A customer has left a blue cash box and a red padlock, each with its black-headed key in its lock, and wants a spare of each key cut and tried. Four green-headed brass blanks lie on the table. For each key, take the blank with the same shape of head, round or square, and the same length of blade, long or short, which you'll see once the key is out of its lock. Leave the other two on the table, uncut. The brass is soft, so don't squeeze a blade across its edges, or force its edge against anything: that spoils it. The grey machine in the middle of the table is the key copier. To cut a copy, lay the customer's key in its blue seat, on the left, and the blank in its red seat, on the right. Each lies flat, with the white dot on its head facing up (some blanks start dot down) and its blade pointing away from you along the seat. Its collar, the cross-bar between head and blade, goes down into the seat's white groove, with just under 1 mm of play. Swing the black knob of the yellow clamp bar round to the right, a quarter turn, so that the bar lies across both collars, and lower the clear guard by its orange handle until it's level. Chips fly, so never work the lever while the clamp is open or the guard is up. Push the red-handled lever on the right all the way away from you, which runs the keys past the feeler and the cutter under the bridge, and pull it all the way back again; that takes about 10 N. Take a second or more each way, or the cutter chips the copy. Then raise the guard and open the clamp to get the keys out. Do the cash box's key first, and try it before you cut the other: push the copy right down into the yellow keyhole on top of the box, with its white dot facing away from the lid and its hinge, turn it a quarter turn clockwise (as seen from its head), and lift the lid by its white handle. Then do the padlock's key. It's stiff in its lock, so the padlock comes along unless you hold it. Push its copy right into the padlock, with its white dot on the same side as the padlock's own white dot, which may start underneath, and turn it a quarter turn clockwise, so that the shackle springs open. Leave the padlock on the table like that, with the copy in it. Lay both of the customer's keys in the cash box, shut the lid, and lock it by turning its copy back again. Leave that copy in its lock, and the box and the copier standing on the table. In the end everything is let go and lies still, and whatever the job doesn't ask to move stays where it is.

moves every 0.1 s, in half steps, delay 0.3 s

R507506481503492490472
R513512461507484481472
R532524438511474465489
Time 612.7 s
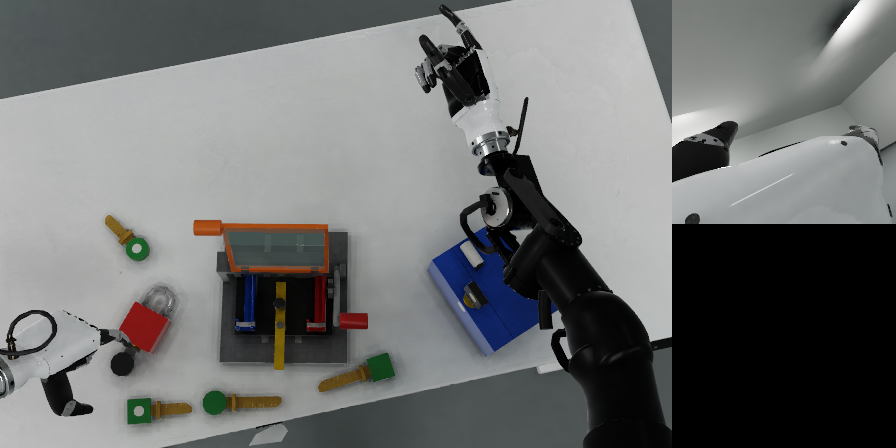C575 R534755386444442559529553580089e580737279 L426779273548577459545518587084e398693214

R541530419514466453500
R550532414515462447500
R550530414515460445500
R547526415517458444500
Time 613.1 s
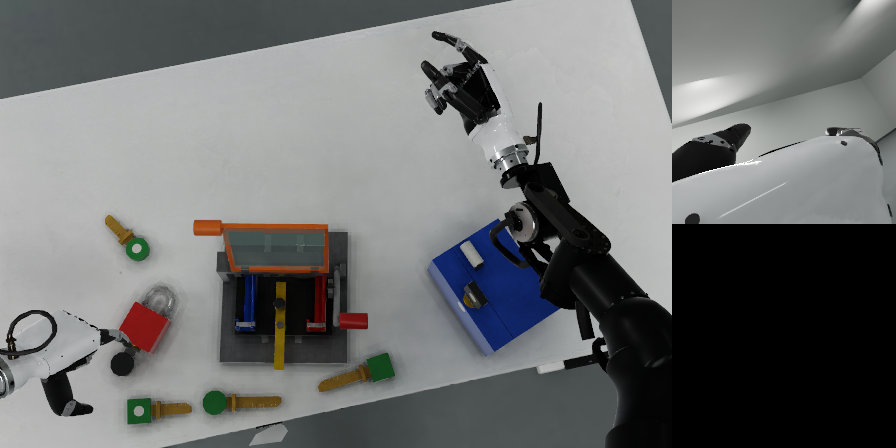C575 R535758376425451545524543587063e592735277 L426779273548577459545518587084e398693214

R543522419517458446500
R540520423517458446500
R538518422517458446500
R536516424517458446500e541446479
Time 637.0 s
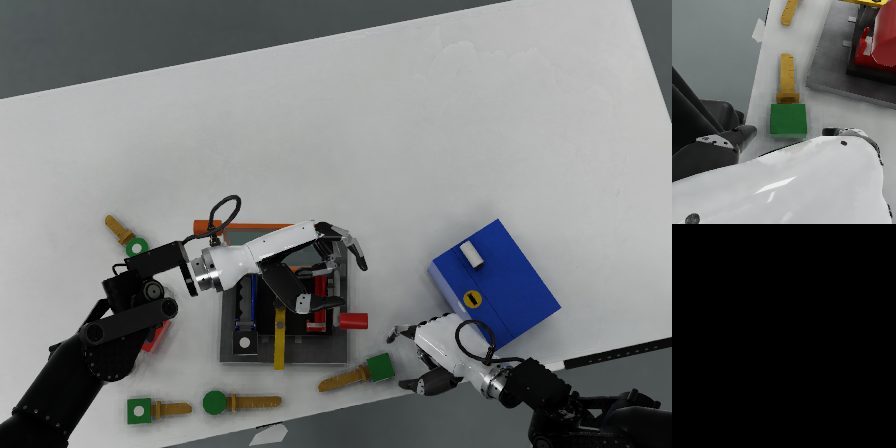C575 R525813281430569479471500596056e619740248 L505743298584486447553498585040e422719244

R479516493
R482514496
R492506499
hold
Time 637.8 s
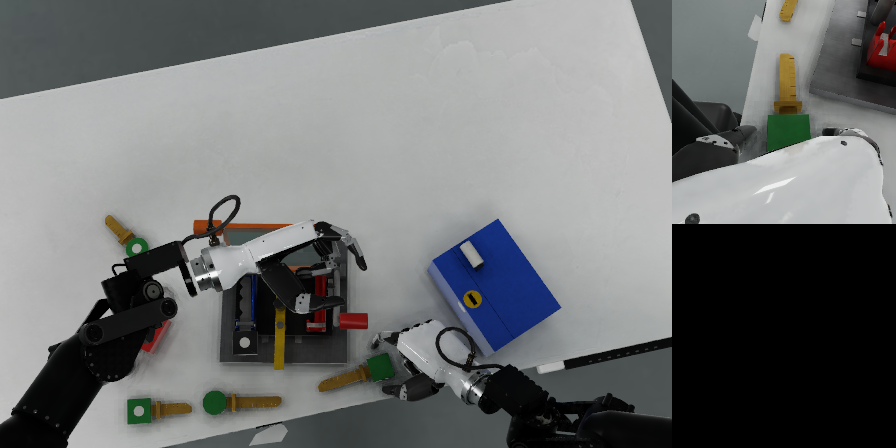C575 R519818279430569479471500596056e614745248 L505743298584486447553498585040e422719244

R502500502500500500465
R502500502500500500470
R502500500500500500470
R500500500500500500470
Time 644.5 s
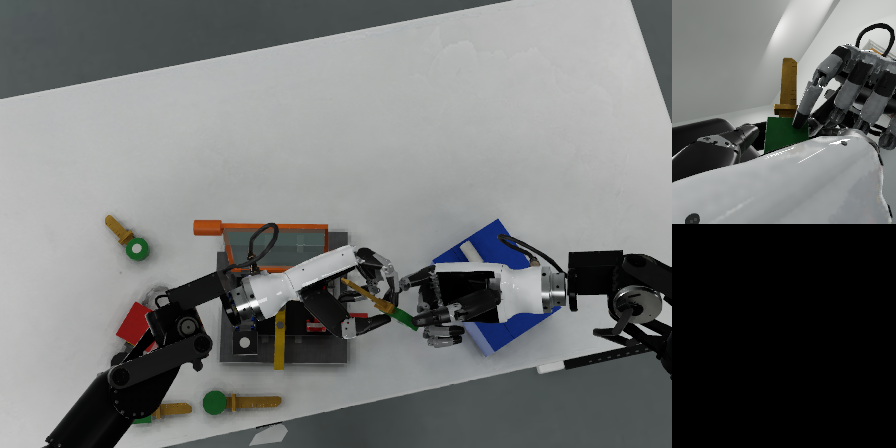C575 R522738289417453469444570543052e627715257 L517739290582478447552489585010e424733236

R516574488454532516500 L501522504502490502494
R506570483451536520500 L501544508505478507494
R501568478449536522500 L503580510507460511494
R499568480447538523500 L502606516511448511494
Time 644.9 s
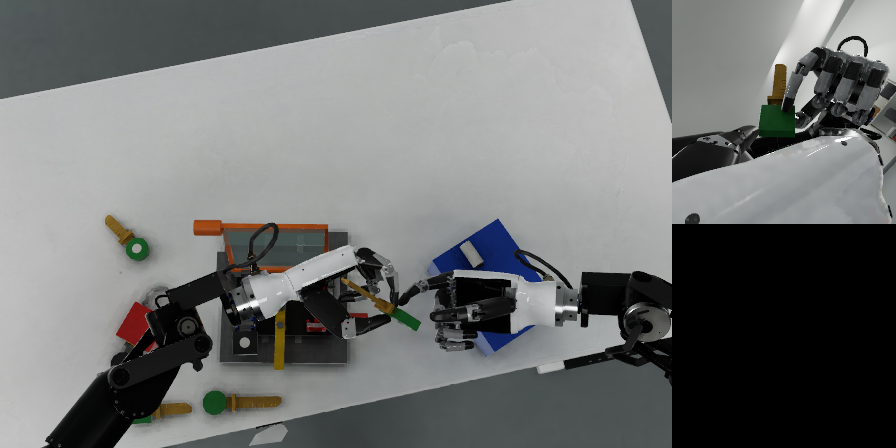C575 R528747290418444487444573540052e628718253 L517739290583479448550489586010e424734235

R497564479447538523500 L503610510509450511494
R497564477447536523500 L507600509509452509494
R497564479449536522500 L507572505505464505494
R494566481449538522500 L506554503502476502494
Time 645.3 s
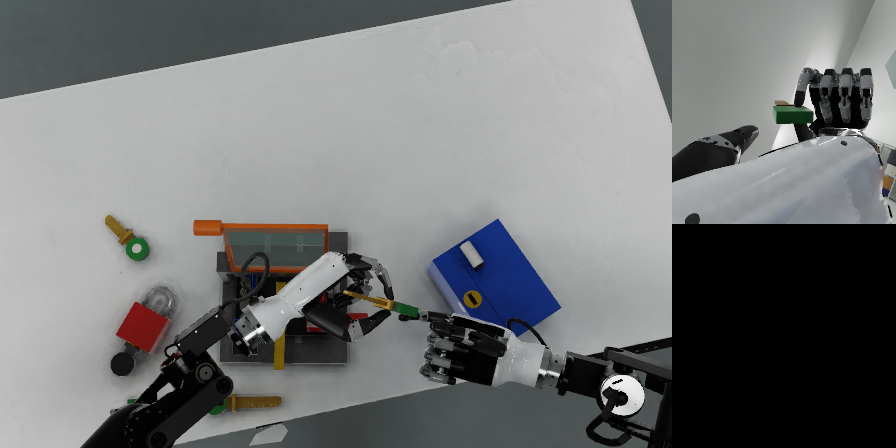C575 R529760288430435531442576529052e627729245 L518756294596490474524484596010e425741227

R491550493457532521500 L504526502502488502494
R485534504463526517500 L504510499
R483506520481514508500
R481484524496504503500
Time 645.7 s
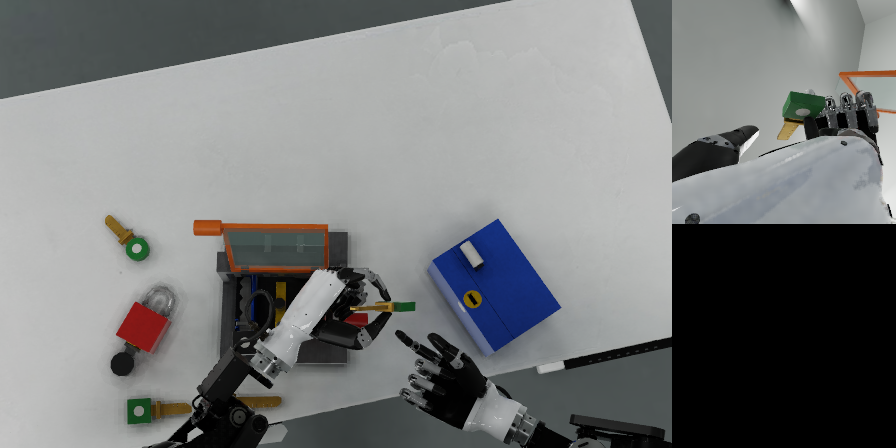C575 R528773285454444569437575518052e623740237 L518770296600496496503480598010e430748220

R491484519
R497494506
hold
hold
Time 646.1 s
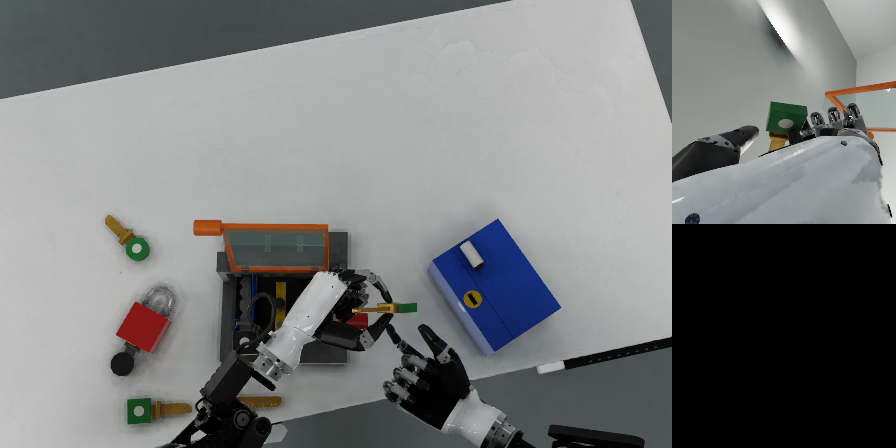C575 R526774289463451579434574515052e620744235 L519770296600496497502480598010e431749220

R495494509
R491488519
R489484521504500502500
R489486519
R492490517
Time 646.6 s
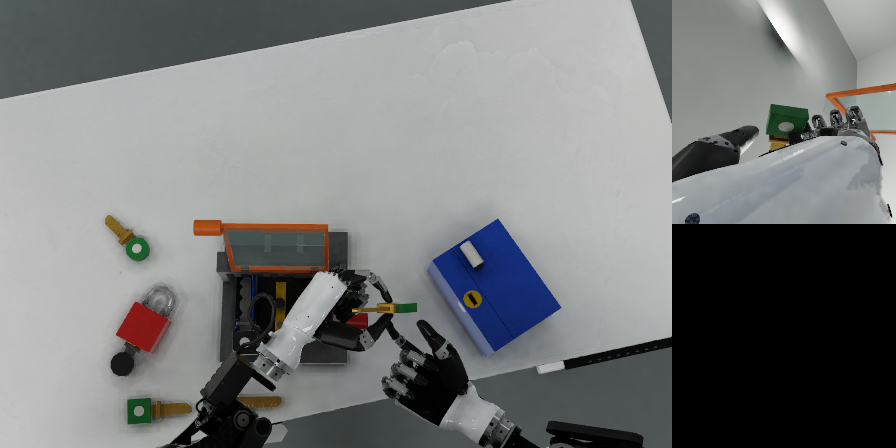C575 R525773290463451579434574515052e619745236 L519770296600496497502480598010e431749220

R494490513502500500500
R497494508
hold
hold
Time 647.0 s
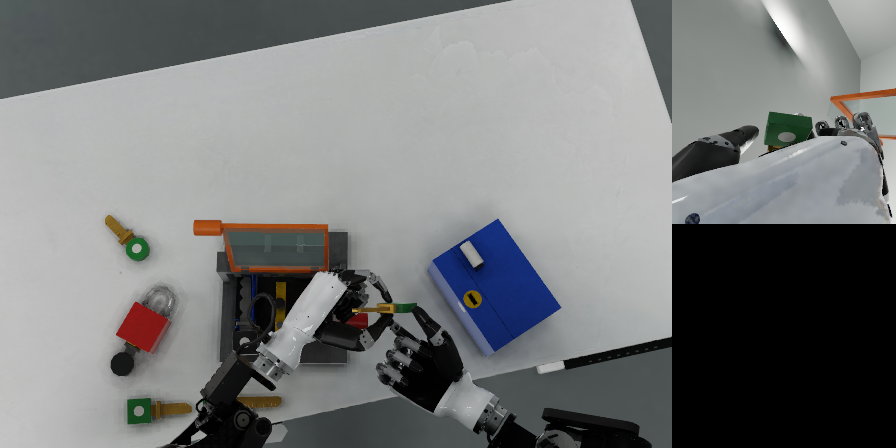C575 R523771294464449578434573517052e619745238 L519770296600496497502480598010e431749220

hold
R498500500500500500460
R500500500500500500460
R500500500500500500468
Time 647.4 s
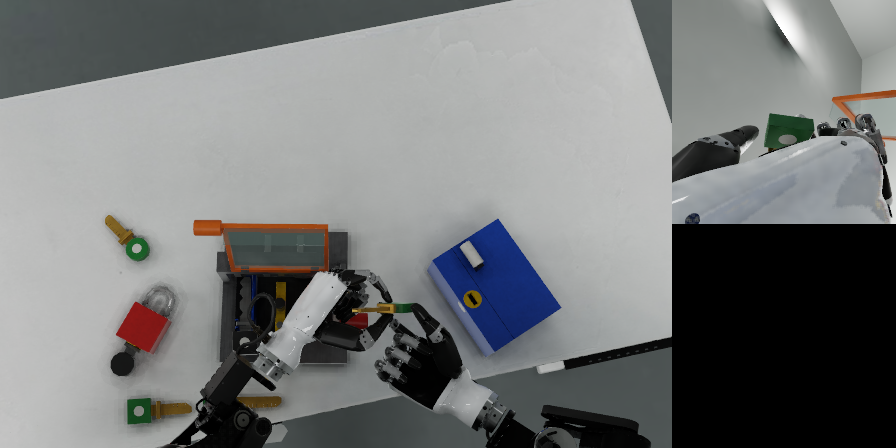C575 R523771295464449578434573517052e618745238 L519770296600496497502480598010e431749220

R500500500500500500469
R500500500500500500469
R500500500500500500469
hold
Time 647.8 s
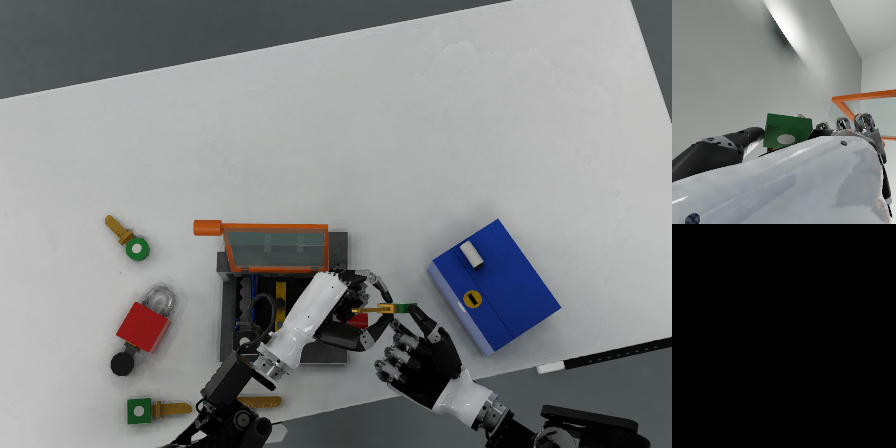C575 R523771295464449578434573517035e618745238 L519770295600496497502480598010e431749220

hold
hold
hold
L500500500500498500525
L500500500500498500525
L500500500500500500514
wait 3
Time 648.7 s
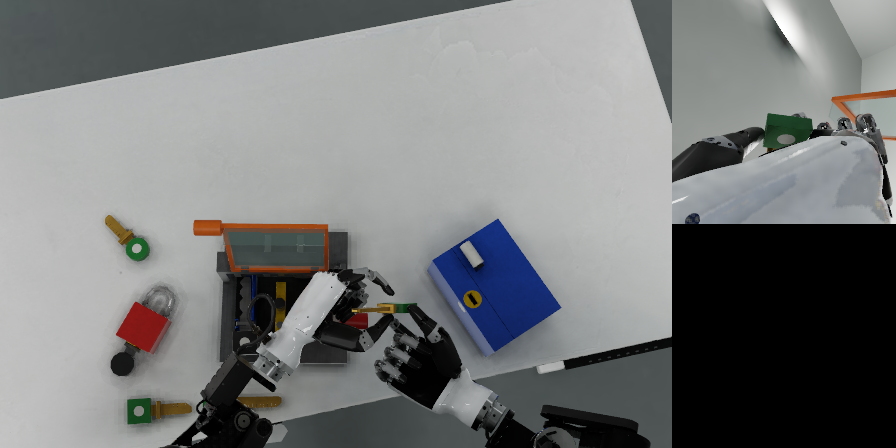C575 R523771295464449578434573517035e618745238 L518771296600496498501480598024e431749220

hold
L482500500
L462500499
L433488501500502502500
L417474501498504504500
R487510490491498507490 L405456504499506506500
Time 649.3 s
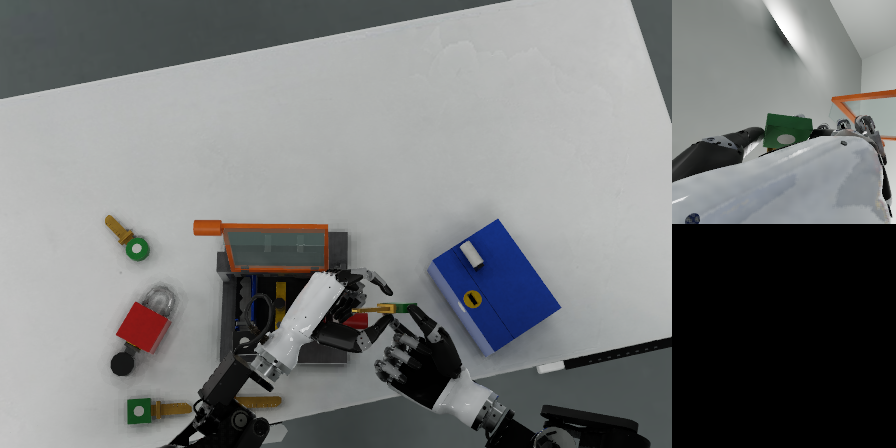C575 R523771295464449578434573517035e618745238 L517770296600496497502480598025e429748219

R476520481480496514490 L400446505499506508500
R458532466464494526490 L410450506499504508500
R445542461451492532490 L425460504499502508500
R442540464442488531490 L447470503
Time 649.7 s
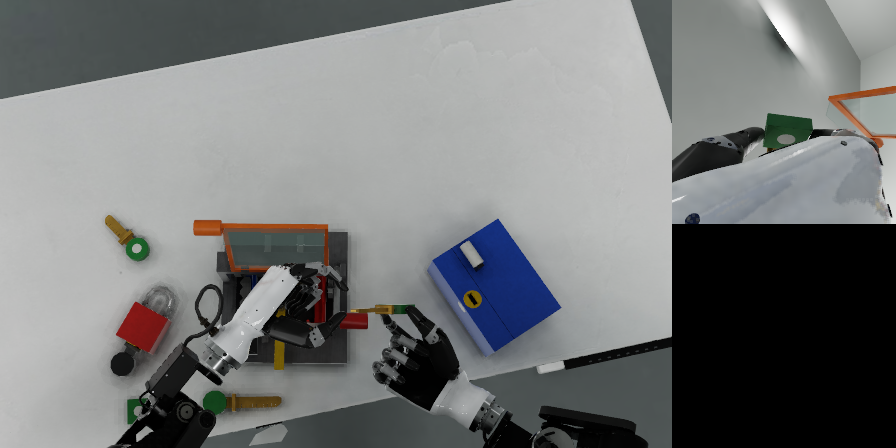C575 R522772294465452580431572513035e617746238 L501763296600496494506481598025e419741217

R449534473438488528490 L461478503499502504500
R459520487437490522490 L480488499
R466512496435490516490 L492496501
R473502505436496510490
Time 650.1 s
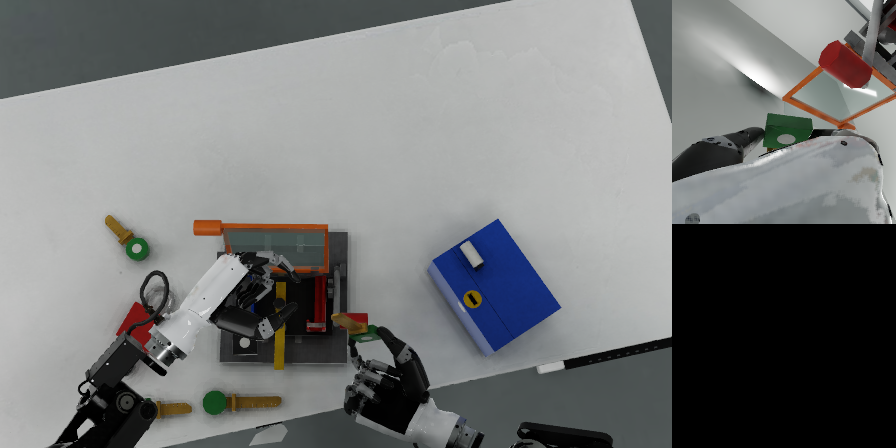C575 R512781287467478592418555484035e613751237 L488755297600500492508482598025e410733215

R479502509435500506490
R477502507435506504490e486502528
R477506505437514500490e472512529
R469510494439520500490
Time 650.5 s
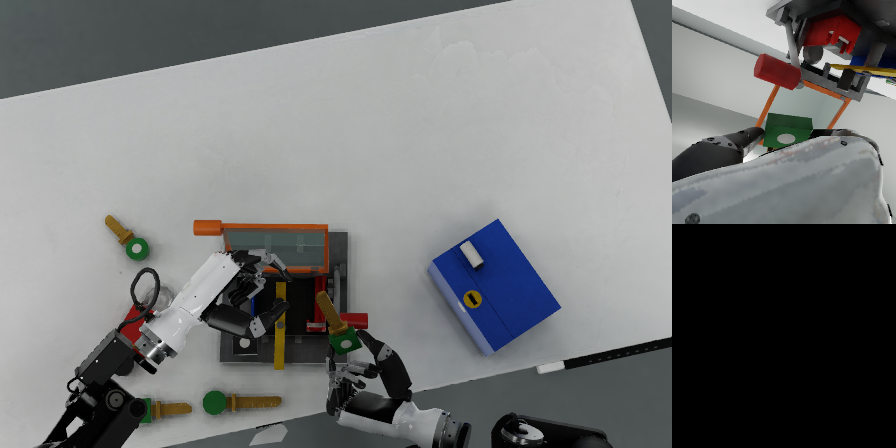C575 R505786286464522591415531459035e612751240 L486754297600501491509482598025e409731214

R465512489439528500490
R462520481441534502490
R460522479443538505490
R469544494459528503490
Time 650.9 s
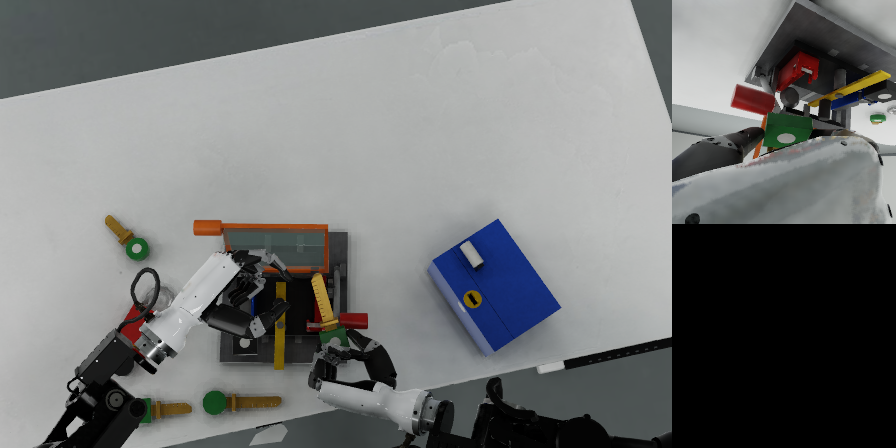C575 R502790286476563574409512460035e606754243 L486754297600501491509482598025e409731215

R476560513473518503490e460514501
R491558519488508500490e483504506
R497540522
R498522512
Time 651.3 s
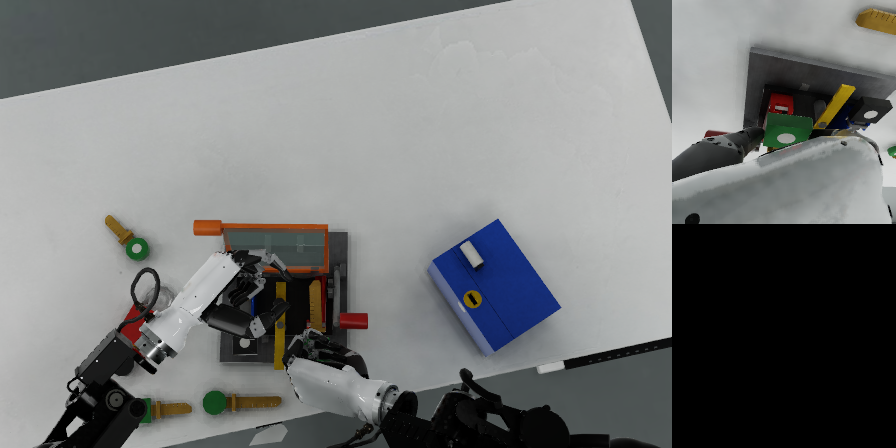C575 R496797284490585551402500480035e593761241 L486754297600501491509482598025e409731215

R499506504
hold
hold
hold
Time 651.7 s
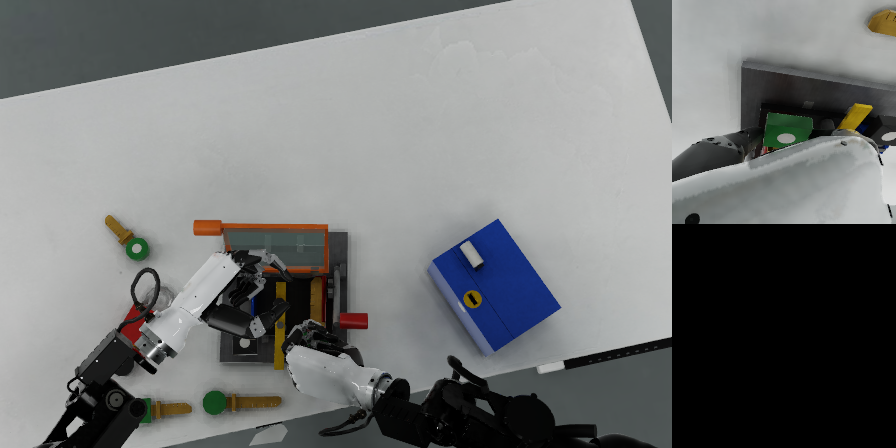C575 R495805287491587549402500482035e591761242 L486754297600501491509482598025e409731215

hold
R500502502500502502490
R499506504
R502512502
R500512500
R500512498
R500512498
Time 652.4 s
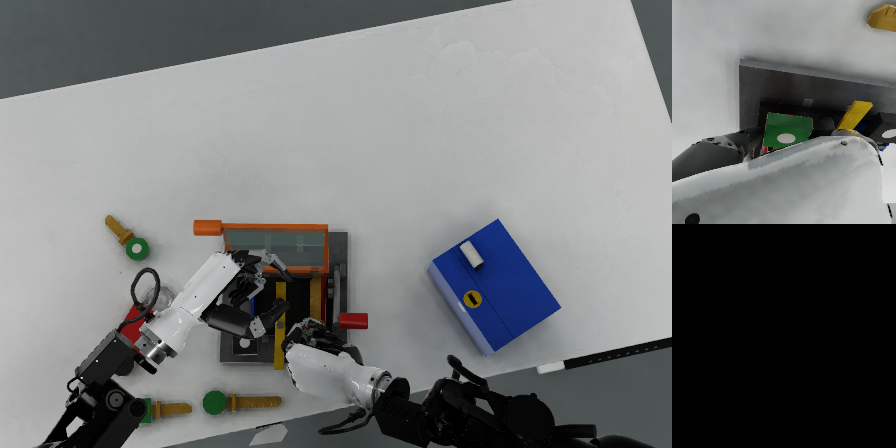C575 R495805288490586549402499483035e591761242 L486754297600501491509482598025e409731215

R500512498e494506485
R500514498e494506483
R502510498
R500500500
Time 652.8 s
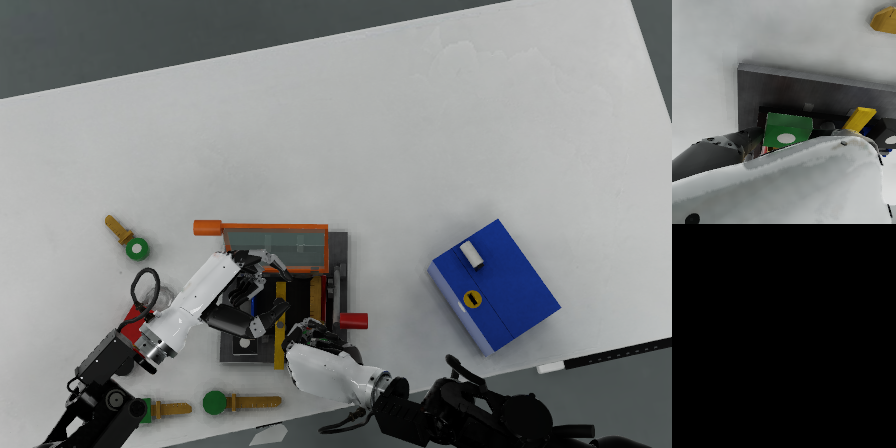C575 R495807288490586549402499483035e590762241 L486754297600501491509482598025e409731215

R500500500
hold
hold
hold
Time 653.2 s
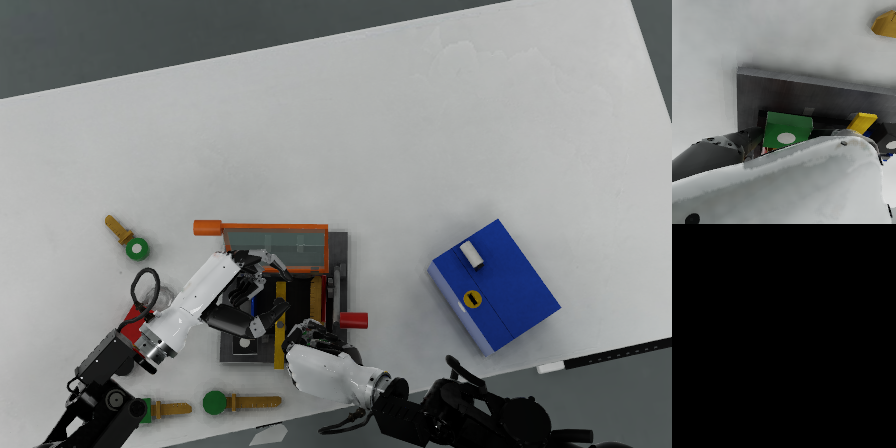C575 R495808288490587549402499483035e590762240 L486754297600501491509482598025e409731215

R500494500
R500488500
R500486502
R502490502
R502496500
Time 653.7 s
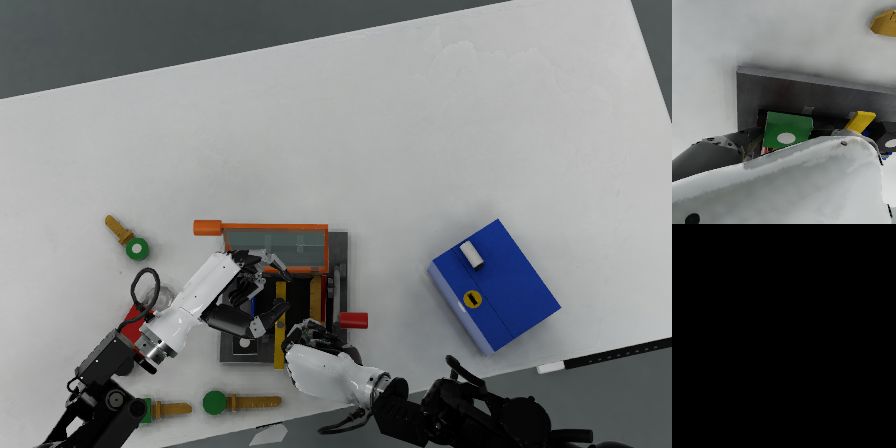C575 R495807288490587549401499483035e589762240 L486754297600501491509482598025e409731215

hold
hold
hold
R504504499498500502490
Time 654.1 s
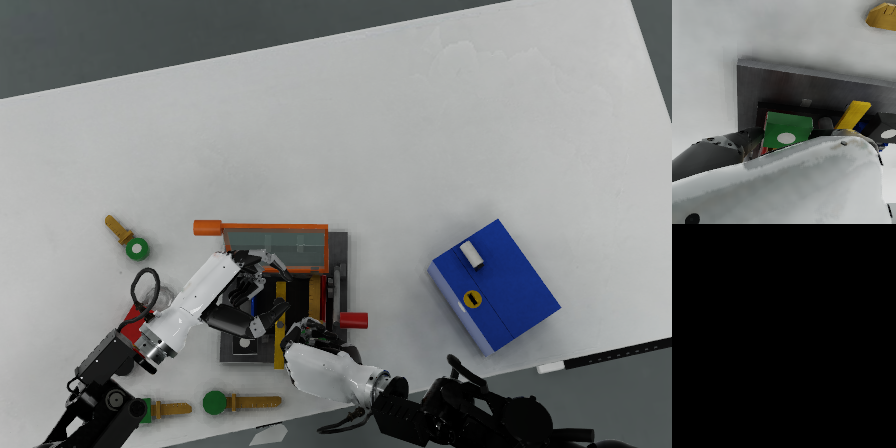C575 R495805288490586549401499483035e590762240 L486754297600501491509482598025e409731215

R504506497
R504510499
R502512498
R502512498
R500512498
R500512498
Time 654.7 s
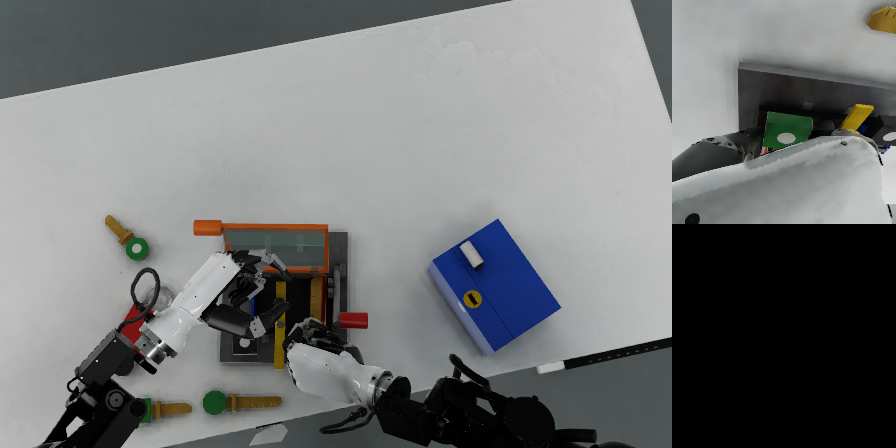C575 R495806288490587549401498483035e590762240 L486754297600501491509482598025e409731215

R500512498
R500508498
R500506498
R500504498
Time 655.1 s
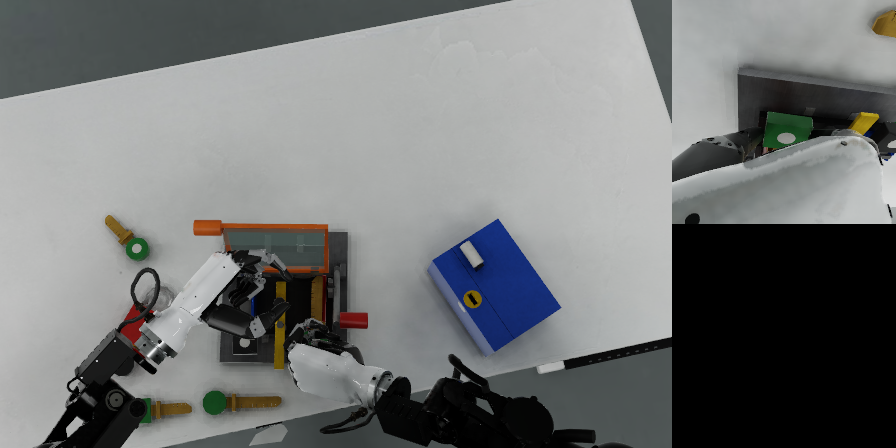C575 R495808288489587549401498483035e590762239 L486754297600501491509482598025e409731215

hold
hold
R500502498500500500515 L500500500500500500513
R500502498498500500515 L500500500500500500513
R500502498498500500513 L500500500500500500508
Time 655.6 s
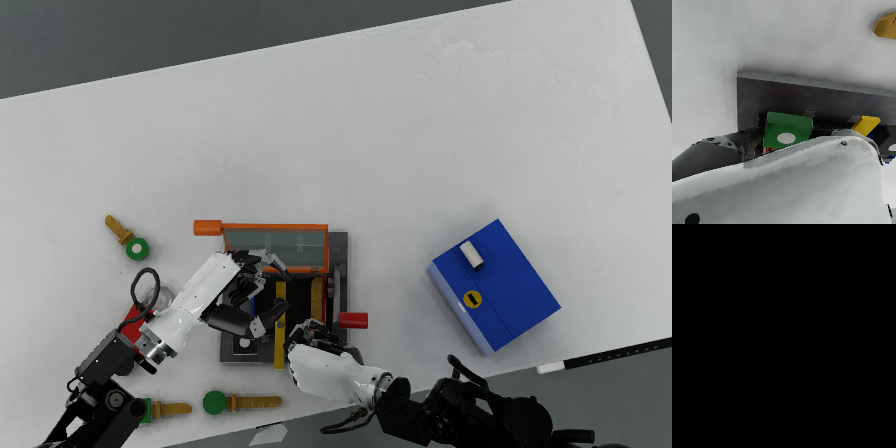C575 R495809288489587549401498483035e590762239 L486754297600501491509482598025e409731215

R500500500500500500505
hold
hold
hold
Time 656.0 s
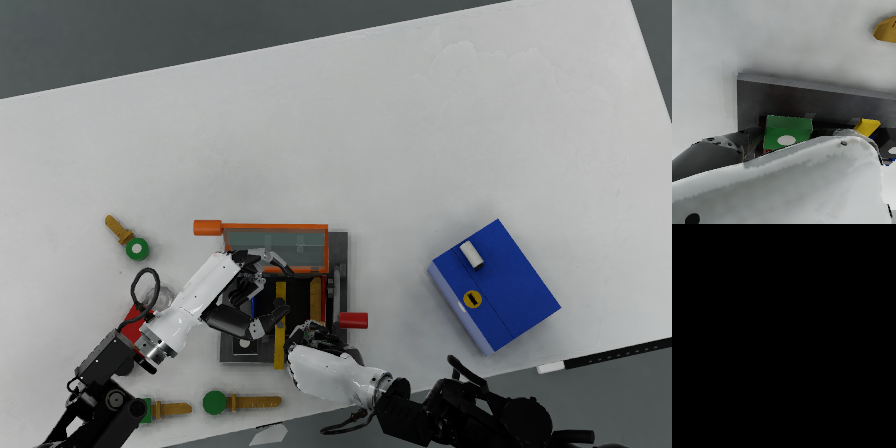C575 R495809288490587548402498483039e590762239 L486754297600501491509482598035e409732214

R501478494 L496506498491496491500
R504456486502500502500 L493514495484494484500
R496422481503502510500 L489528491470488470500
R491402479502506516500 L487534488459482460500
R496396518512512520500 L488544484451482455500
R505406557518516518500 L488542484450482453500
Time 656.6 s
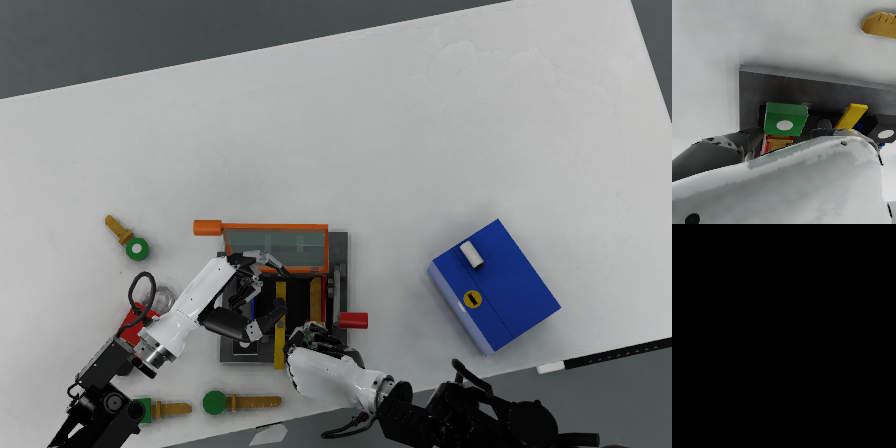C575 R495803286488586549401496483040e591762239 L485755297599491495504490599035e410733213

R540452584522514503500 L490542485447480455500
R567490593522510489500 L492538483445480457500
R594528585516506486500 L496534483445482457500
R602544568511504491500 L498532486447482459500
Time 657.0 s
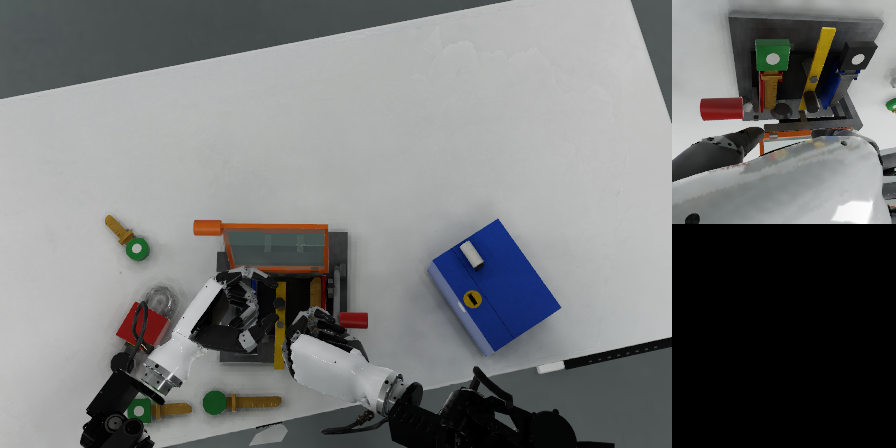C575 R496784292483580557401486491040e593761238 L481763295591462517492525596035e412738206

R604556550505506493500 L500530488447482457500
R592554536501506494500e535486462 L502528488445482457500
R569540525e515498462 L504526488447482457500
R549532514 L506522489449482455500
